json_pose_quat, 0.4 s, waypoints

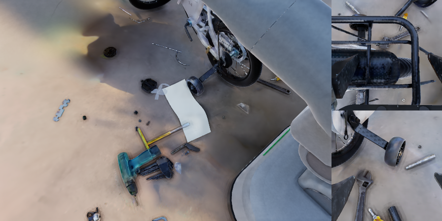R 288 -451 218, 73 31 -61, 38 -92 -2, 101. L 381 -216 382, -17 -51 -84, -98 7 16, 88. Camera 109 472 956, 35 -29 -89, -65 -76 0
{"right": {"position": [0.288, -0.451, 0.218], "rotation": [0.093, -0.881, -0.170, -0.431], "gripper": 0.101}, "left": {"position": [0.381, -0.216, 0.382], "rotation": [0.249, 0.670, -0.688, 0.127], "gripper": 0.088}}

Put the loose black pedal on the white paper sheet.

{"left": {"position": [0.398, -0.174, 0.457], "rotation": [0.249, 0.671, -0.687, 0.126], "gripper": 0.101}}
